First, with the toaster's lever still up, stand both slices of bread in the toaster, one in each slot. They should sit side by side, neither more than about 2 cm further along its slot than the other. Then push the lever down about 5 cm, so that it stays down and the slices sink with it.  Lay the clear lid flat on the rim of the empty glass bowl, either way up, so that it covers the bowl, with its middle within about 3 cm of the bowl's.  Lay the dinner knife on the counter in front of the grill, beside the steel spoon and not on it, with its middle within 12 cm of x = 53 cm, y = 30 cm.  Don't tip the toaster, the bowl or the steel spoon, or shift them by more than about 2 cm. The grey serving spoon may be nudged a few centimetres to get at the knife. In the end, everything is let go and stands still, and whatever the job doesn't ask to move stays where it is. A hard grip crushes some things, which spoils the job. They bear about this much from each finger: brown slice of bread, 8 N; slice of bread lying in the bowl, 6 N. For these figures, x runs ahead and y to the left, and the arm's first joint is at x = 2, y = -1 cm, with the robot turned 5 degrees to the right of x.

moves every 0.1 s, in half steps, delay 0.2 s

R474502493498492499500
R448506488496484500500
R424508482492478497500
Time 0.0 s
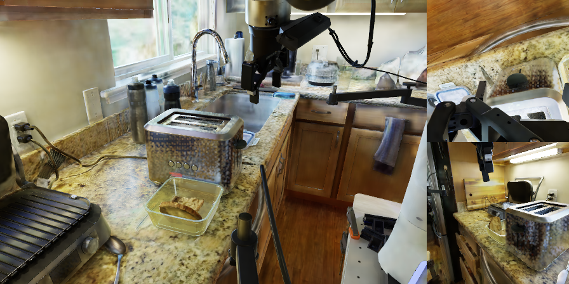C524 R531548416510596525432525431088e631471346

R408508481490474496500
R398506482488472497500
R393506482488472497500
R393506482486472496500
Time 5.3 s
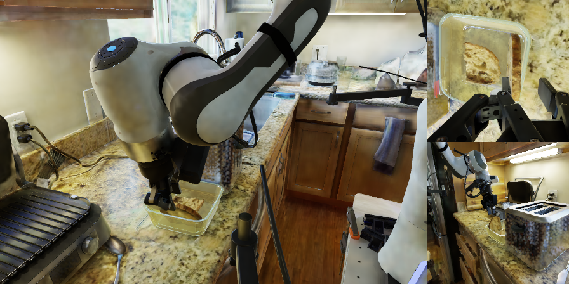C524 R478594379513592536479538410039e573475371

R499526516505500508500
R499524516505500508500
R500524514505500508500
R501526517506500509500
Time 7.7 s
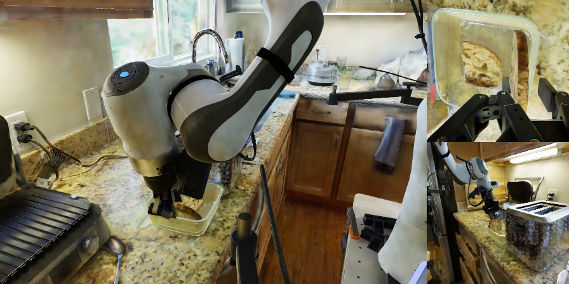C524 R478602383510592539477540411039e571476372

R500502500498500499468
R500502500498500499468
R500502500498500499471
R500502500498500499481
R500500500498500499491
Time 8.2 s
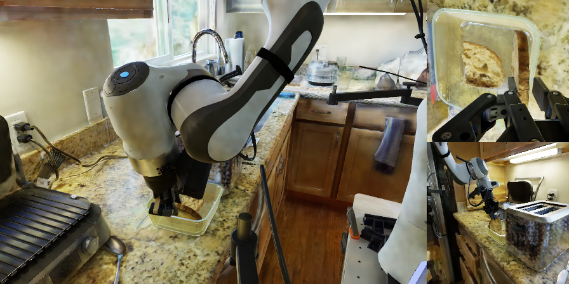C524 R478602383510592539476540412022e571476372

hold
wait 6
R497470486
R494440472
R492408469
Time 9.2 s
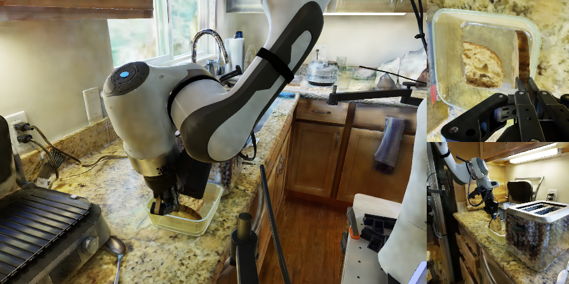C524 R478602383511592539476540411007e571476372

R493386467498498499500
R497368486494500501500
R502360508490502501500
R506358532486504500500
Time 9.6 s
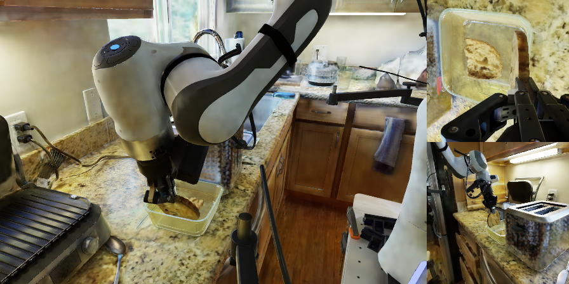C524 R476591379510593536476538411007e575474370

R508360550481504500500
R510366563478504500500
R509372568478504500500
R511386576478506500500
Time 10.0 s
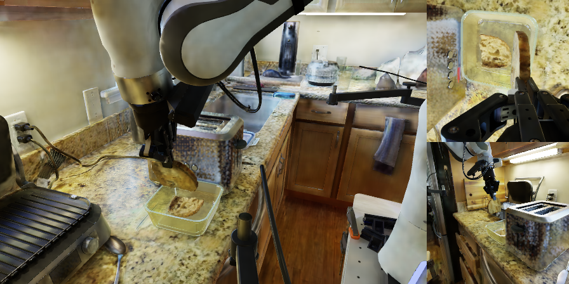C524 R476570383510595528473530408007e584470368

R511398583479506499500
R513424587482504498500
R513446587484502499500
R514468585487502499500
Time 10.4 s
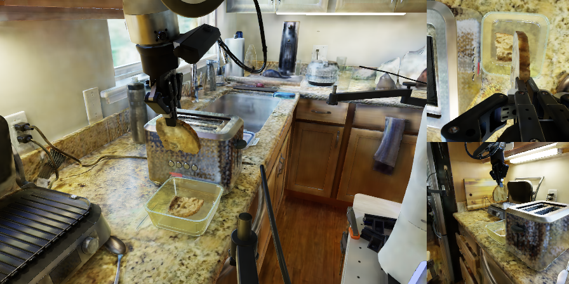C524 R478553395509598517470519407007e590468369

R516482583489502498500
R517490585490502496500
R514496585490502496500
R512500589489502498500
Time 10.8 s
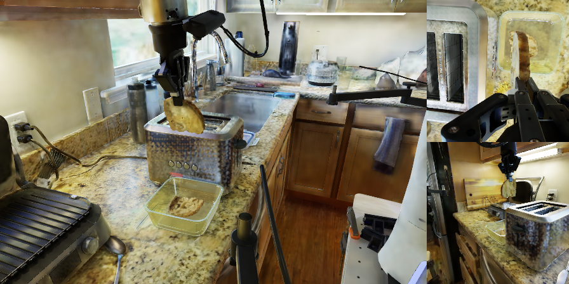C524 R481548410508599511469513406007e590468371

R508502591489502498500
R507504593489502498500
R507504593492502497500
R506504591490502496500
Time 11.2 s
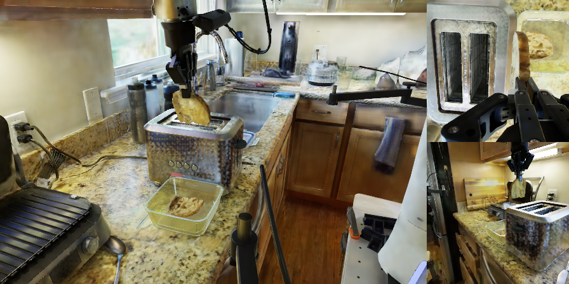C524 R484548423508599507468509406007e590469374

R507502590490502496500
R504502586489502498500
R503502578491500499500
R500502567492500497500
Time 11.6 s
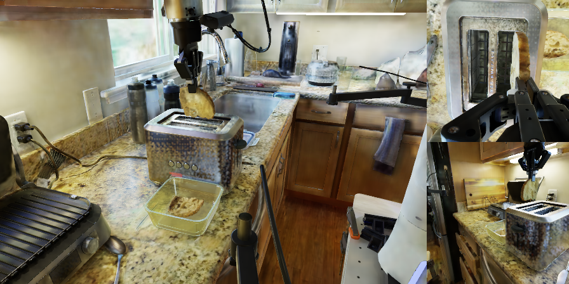C524 R487548437508600503466506406007e587470379

R496502543495500497500
R495500535
R495500530495500497500
R498500529
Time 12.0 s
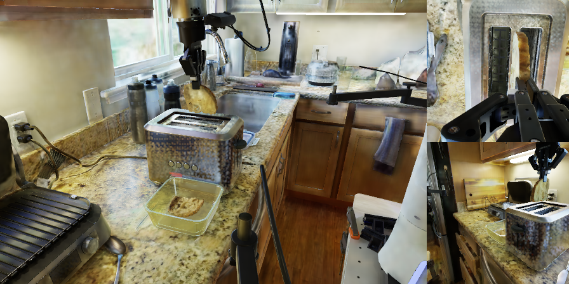C524 R489548446508600501466503406007e585471383

R498500529
R499500528
R498500525497502498500
R498502525
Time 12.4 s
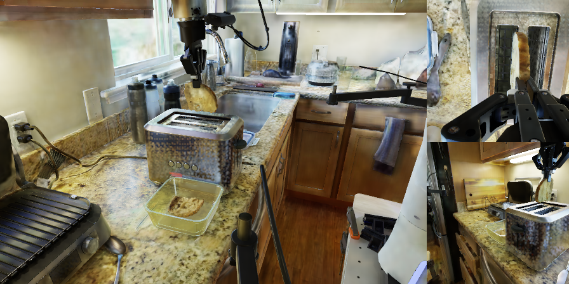C524 R489548450508600500466502406007e584472385

R498502525
R497502519
R496500514
R495500508
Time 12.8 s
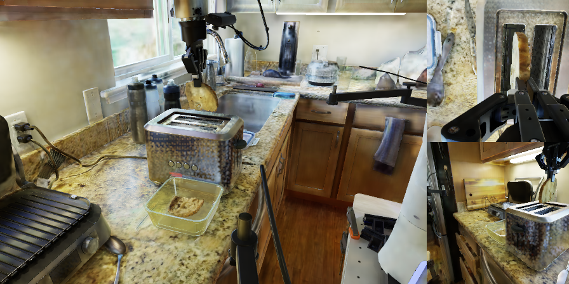C524 R490548453508600499466502406007e583473386

R494500506
R494500506
R495500504
R494502506
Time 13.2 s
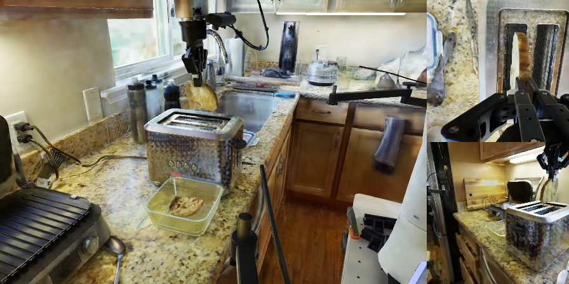C524 R489548454508600499466502406007e583473386

R495502504
R498502503
hold
hold
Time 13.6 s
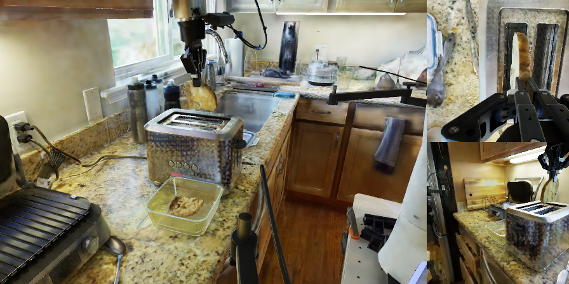C524 R489549454509600498466501406007e581474387

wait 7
R502518497497500501500
R500538496
R500558496
R499574497
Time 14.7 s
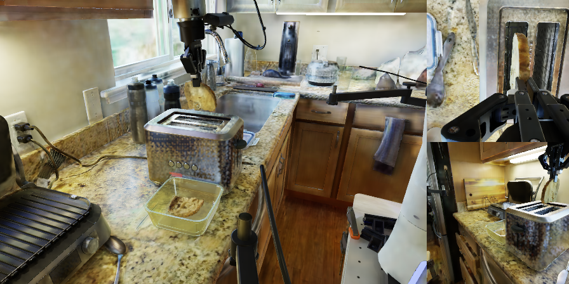C524 R489549454509600498465501406007e581474388

R496584500
R494588501
R494588501
R496586502
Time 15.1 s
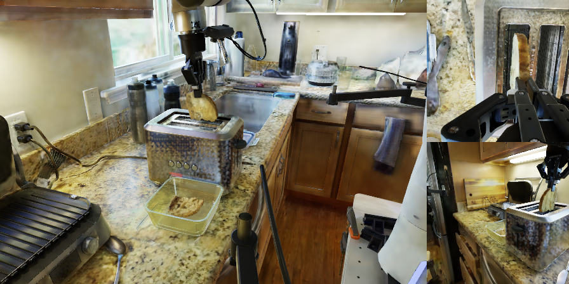C524 R489558454510599496466500406007e580475389

R496572502
R497560501
R497540501505498503514
R496524502505500503514
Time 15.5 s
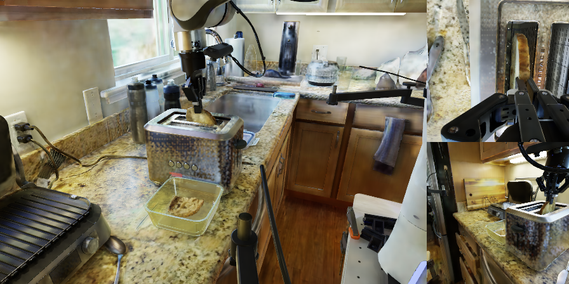C524 R489569454510599496466499406007e579476390

R496512502505500503511
R496508502
R497508501
R497508501
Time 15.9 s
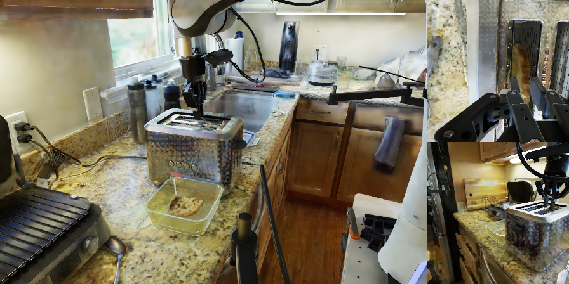C524 R489572454510599496466499406021e578476390

R500508500
R501504498
hold
hold
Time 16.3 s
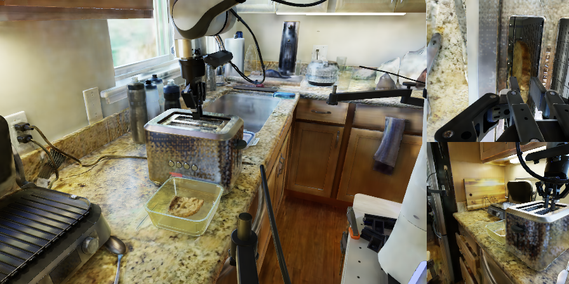C524 R488573454508600497466500406021e578476390

hold
R501476491501500498540
R497452482501498498540
R493452455500498500540
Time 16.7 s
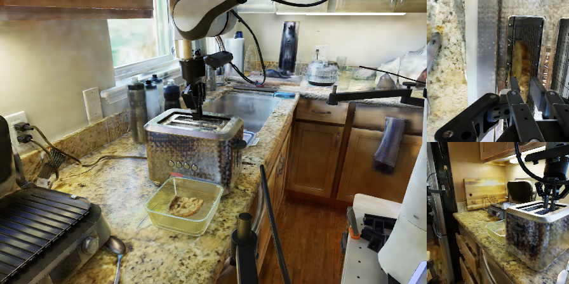C524 R488573454508600497466500406022e579476390

R492458431500496500540
R490472411500496500540
R491484399500496500533
R491490399499496502523
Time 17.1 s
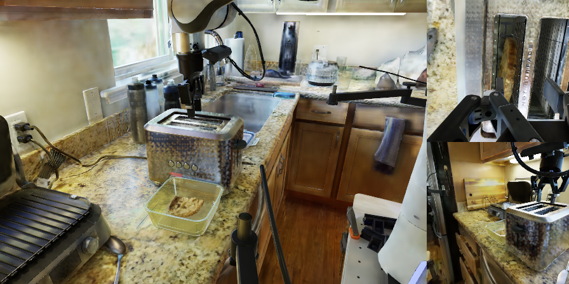C524 R486568448507600499469501405056e581474387

R489492403501498503514
R487492406500498504505
R487492406500498504500
R485492405498498506500
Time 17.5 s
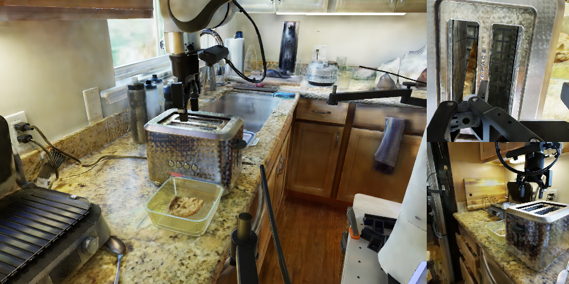C524 R484567433507600500472501404085e584472381

R483492404498498506500
R481492403497498505500
R481492403497498505500
R480508409496498507500
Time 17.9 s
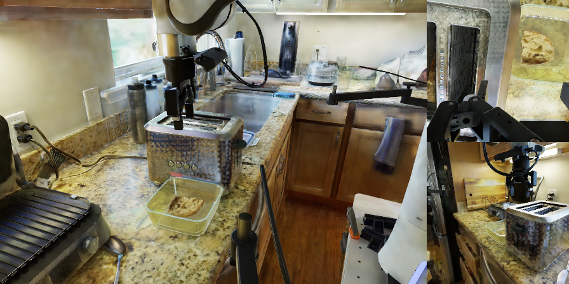C524 R482567419505600501476503403084e586470377

R481526414496498507500
R488546438496498507500
R493556460495500504500
R495554478495500504500
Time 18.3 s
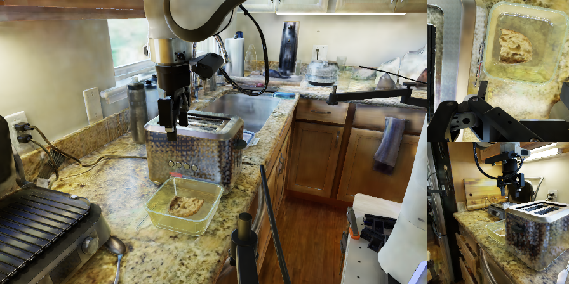C524 R479569406503600503479503402084e588469373

R493536488493502503500
R488532492494502501500
R485528493
R485528493
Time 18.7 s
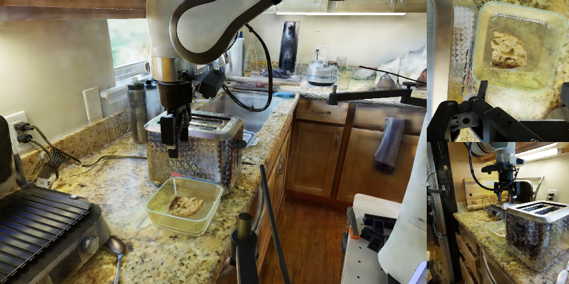C524 R480577403502600503481503402084e587469373

R485526493496502502500
R484524495
R484522495
R486522496
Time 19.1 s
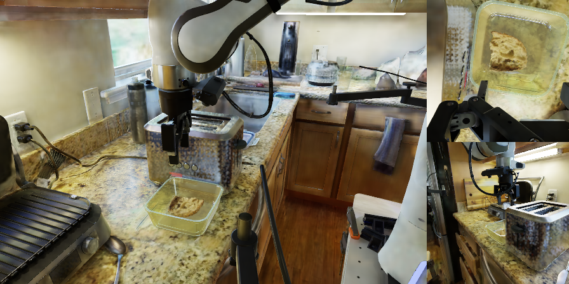C524 R480581402501600502481502402084e586470374

R486522496497500501500
R486516496
R485510498
R485504498
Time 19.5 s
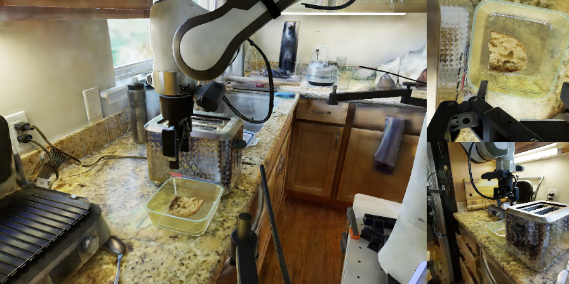C524 R480584402501600502481502402084e586470374

R486502500
R486502500
R486502500
R486502500
R487500499
R488500500
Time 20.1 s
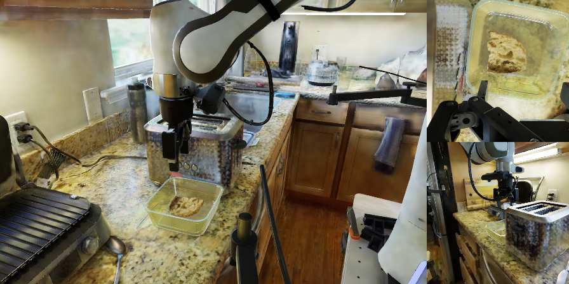C524 R479585402501600502481502402084e585470374

R491498499
R496498500
hold
R504498498
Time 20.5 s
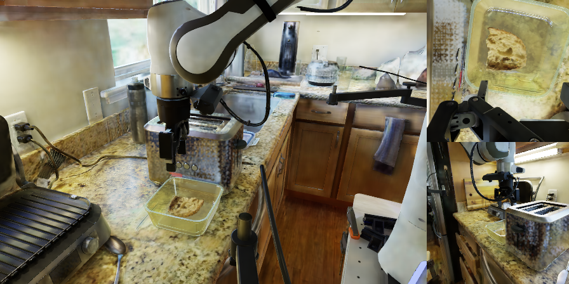C524 R478585402500600501481501402084e584471375

R506498499
R507498497
R507498497
R506498499
R504498498
R503498499
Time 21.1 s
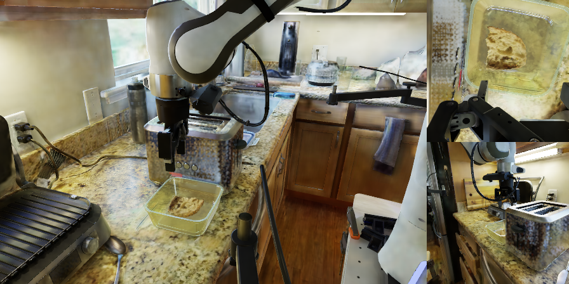C524 R477585402500600501481501402084e583471375

hold
hold
R506526502499506502460
R511554505499512502460
R515582507499518502460
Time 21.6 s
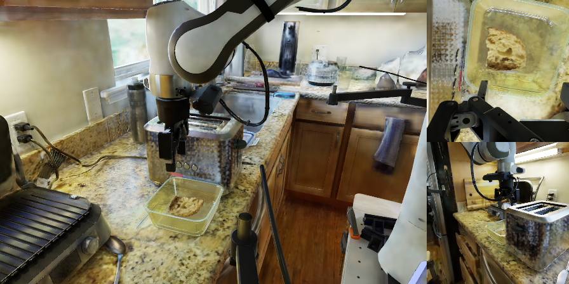C524 R478585402501600501481501402083e583471375

R514602511499520502463
R514610516501520503473
R513610520501520503483
R510602521503516502492
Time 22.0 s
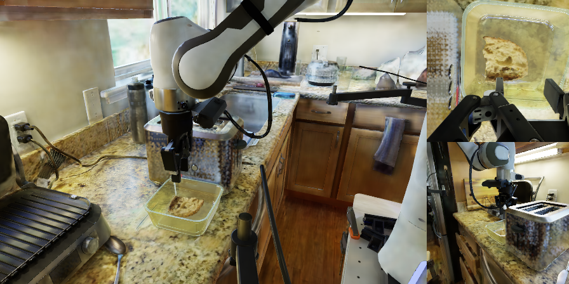C524 R480594401502600499472500404047e581472377

R509594520505512503500
R504582517505506503500
R501574513505502503500
R500558512505500503500
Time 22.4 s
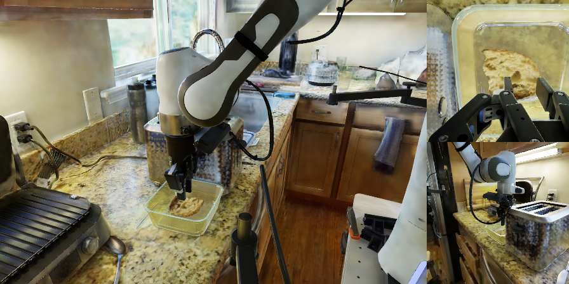C524 R482608403502600498464499407035e575475381

R501546510505498503500
R500500500500500500500
hold
hold
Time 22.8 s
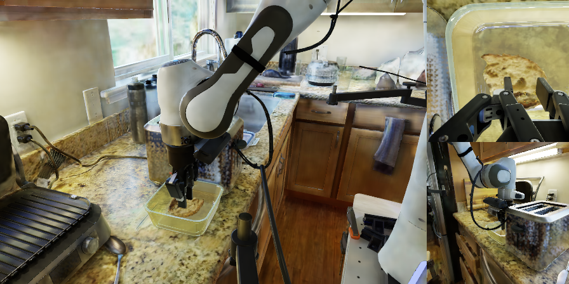C524 R482613403503600499463500407035e572477383

hold
R498498496507506500494
R495496492514512500494
R497498493514510500500
R498500499512504500500
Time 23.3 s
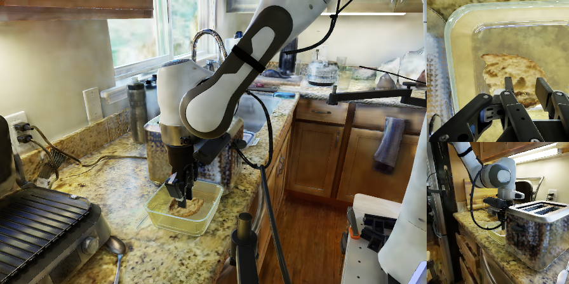C524 R481613403503600499461500408031e572477382

R502510508509500501500
R505518518507500500500
R505526518
R505532515
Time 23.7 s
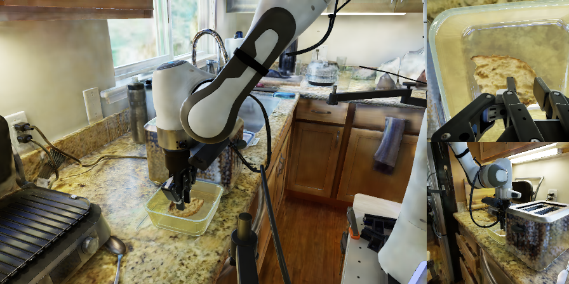C524 R481613400503600503457504410028e572477381

R502530511
R499526509
R496520510504498505500
R495516508504496505500
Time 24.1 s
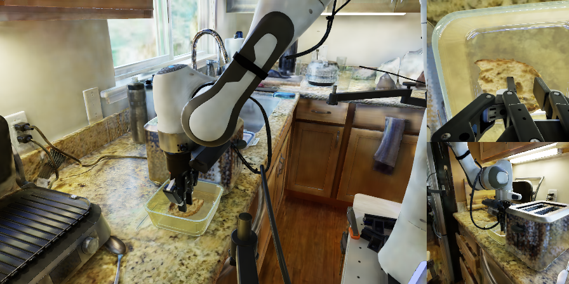C524 R482615401505600503457505410028e571477382

R496512510504496505500
R496512510505496503500
R503512499505514503500
R508512491505530503500
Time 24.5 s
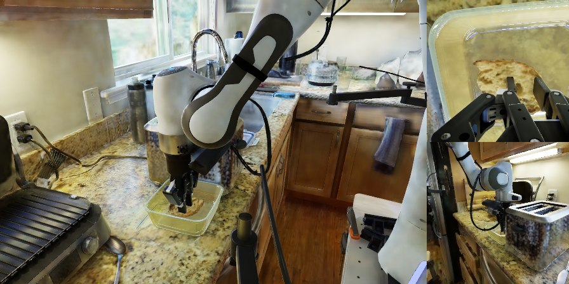C524 R482616401504600503457505410028e570478382

R513510480503544502500
R516508475503550502500
R516504479503538502500
R516502486501528503500
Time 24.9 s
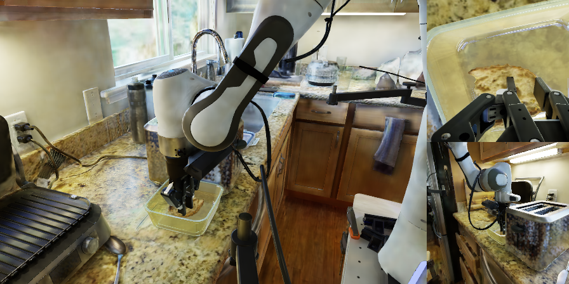C524 R482617400505600504443506418028e570478381

R514494493501516503500
R514488497501508503500
R513482499501504503540
R513476499501502503540
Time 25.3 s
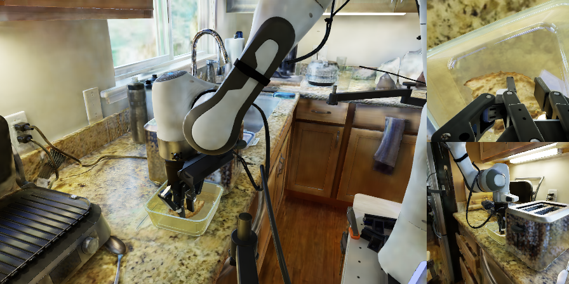C524 R482617398505600504433506426028e570478380

R516482501498488503540
R518488505495474504540
R522496507491460506535
R521500511490454508526
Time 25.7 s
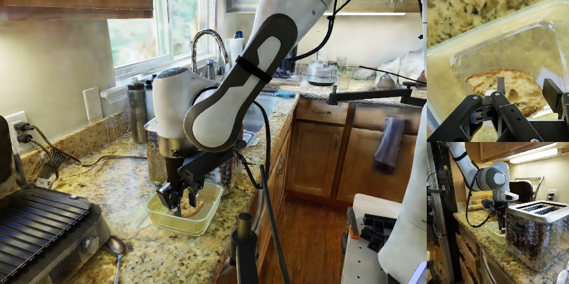C524 R482615398504600504434506425054e571477380

R518500509491464506516
R514498504494478506507
R511494498497488505500
R509494494497492505500
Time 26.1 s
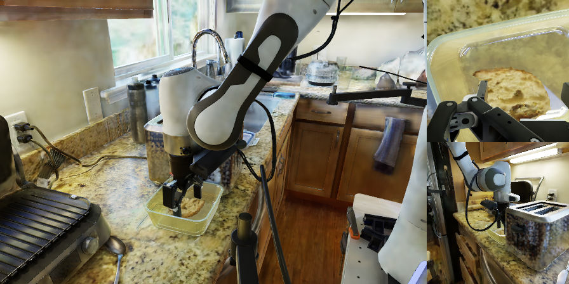C524 R484616400503600502448503415085e572477381

R509494494497494505500
R509494496497494505500
R510494499
R507494500
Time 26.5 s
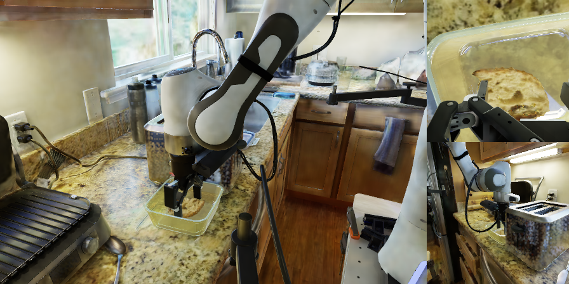C524 R484616399502600501450501413084e572476381

R503496499
R501498498
hold
hold
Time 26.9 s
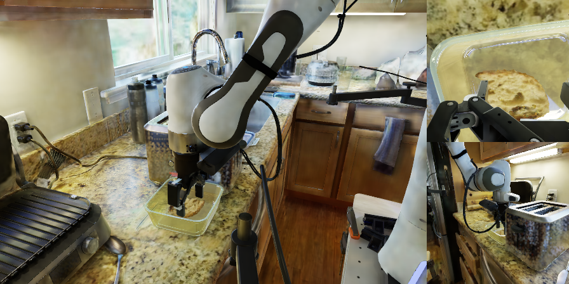C524 R485615399500600500452500412084e574476381

hold
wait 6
R492496505501502498460
R485492509501506498460
R480490513501506498460
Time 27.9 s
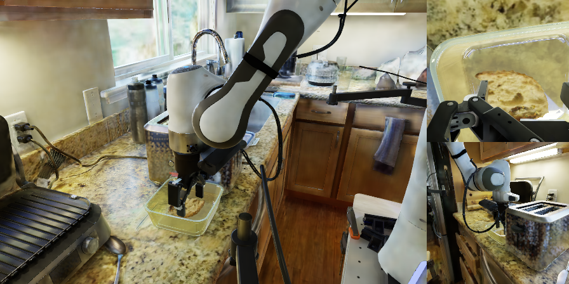C524 R485615399500600500452500412083e574475380

R478490517501508498463
R480504516499508497473
R485518512499508494483
R489528510499508494492
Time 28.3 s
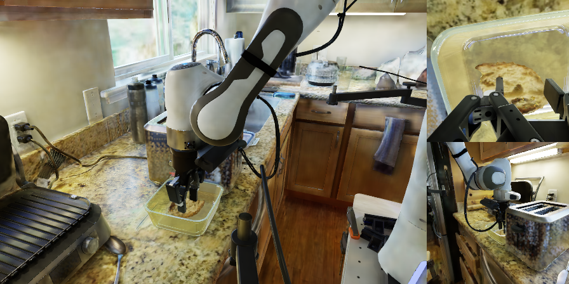C524 R483613401498600501451500413047e574476381

R491534506499506494500
R491528506500506496500
R488520507502506497500
R488512507
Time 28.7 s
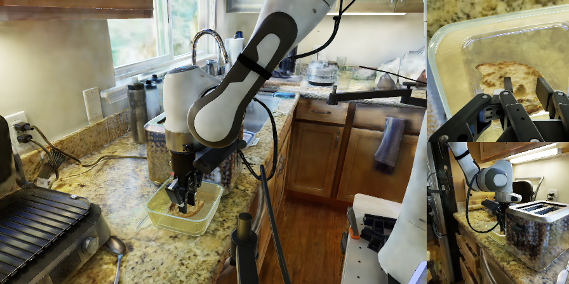C524 R483616401500600499450499413034e572477382

R488508507
R490508505503508499500
R490508505503510499500
R495508497503524499500
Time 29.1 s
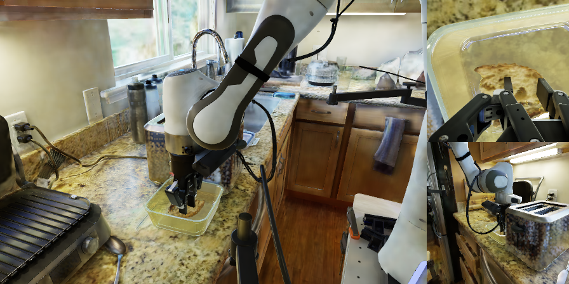C524 R483617401500600499449499414034e571477382

R500506488503538499500
R506504483501546498500
R512504477501548498500
R513502480501534498500
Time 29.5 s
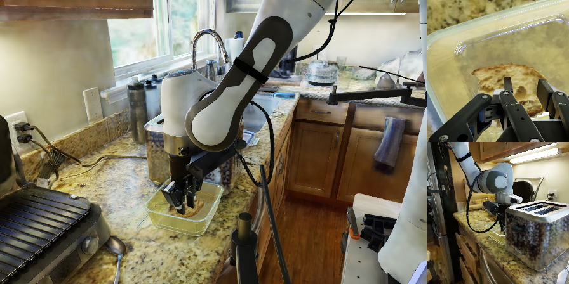C524 R482618401500600499438500421034e570478382

R514500485501520498500
R515492488501510498500
R517484492
R516480494501496498540
